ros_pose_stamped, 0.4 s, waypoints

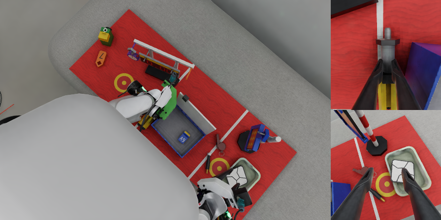R 235 -193 128, 79 -18 -59, -34 -93 -16, 39. L 261 92 36, 28 -1 -96, 4 -100 2, 13. Camera 168 -14 795, 11 11 -99, 69 -72 0
right_pose: {position: {x: 0.2353, y: -0.1935, z: 0.1285}, orientation: {x: 0.871, y: -0.193, z: 0.453, w: 0.006}}
right_gripper: {position: 0.0395}
left_pose: {position: {x: 0.2610, y: 0.0924, z: 0.0359}, orientation: {x: 0.989, y: 0.019, z: 0.144, w: 0.010}}
left_gripper: {position: 0.0135}

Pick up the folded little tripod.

right_pose: {position: {x: 0.2354, y: -0.1935, z: 0.1286}, orientation: {x: 0.870, y: -0.193, z: 0.453, w: 0.006}}
right_gripper: {position: 0.0412}
left_pose: {position: {x: 0.2569, y: 0.0932, z: 0.0357}, orientation: {x: 0.989, y: 0.019, z: 0.144, w: 0.010}}
left_gripper: {position: 0.0000}
